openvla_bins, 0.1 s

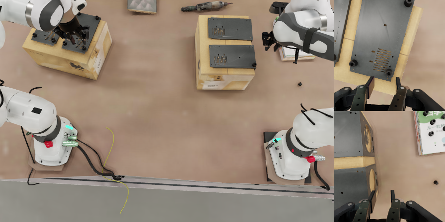R 441 -267 1123, -2 30 95, 100 7 0, 32. L -374 -297 1129, 0 32 95, 100 1 -1, 44. Camera 1205, 1 -33 -94

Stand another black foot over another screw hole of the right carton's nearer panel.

137 122 133 128 128 128 95 125 126 124 128 128 128 127
